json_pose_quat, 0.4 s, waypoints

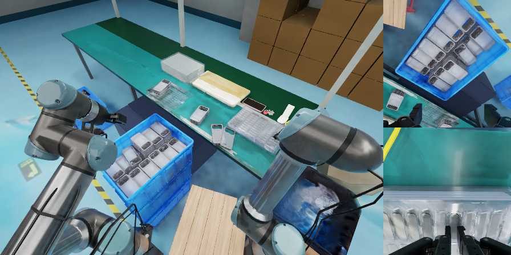R 597 -482 54, 28 32 -91, -76 65 0, 13. L 373 361 416, 49 -1 -87, 2 100 0, 88. Camera -118 20 960, 65 3 -76, 3 -100 -1
{"right": {"position": [0.597, -0.482, 0.054], "rotation": [0.198, -0.408, 0.887, 0.091], "gripper": 0.013}, "left": {"position": [0.373, 0.361, 0.416], "rotation": [0.254, 0.007, 0.967, -0.003], "gripper": 0.088}}

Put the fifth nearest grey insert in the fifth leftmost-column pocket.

{"right": {"position": [0.693, -0.370, 0.076], "rotation": [0.198, -0.408, 0.887, 0.090], "gripper": 0.000}}
